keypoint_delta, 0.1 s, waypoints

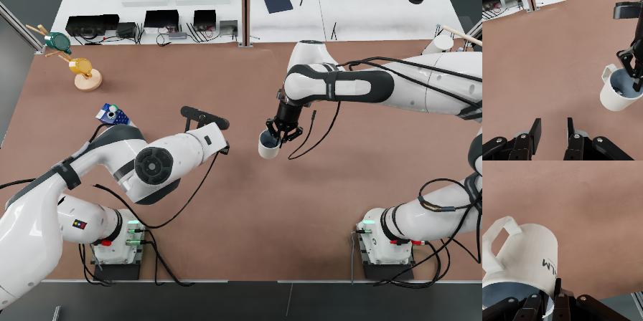R 123 809 376, -16 87 -47, 94 -1 -33, 12. L -94 686 339, 21 80 56, 93 1 -37, 34. Camera 1035, -2 93 36, 100 2 0

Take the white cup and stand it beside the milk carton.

R436490500509500497487500503 L520527513496501500504503496
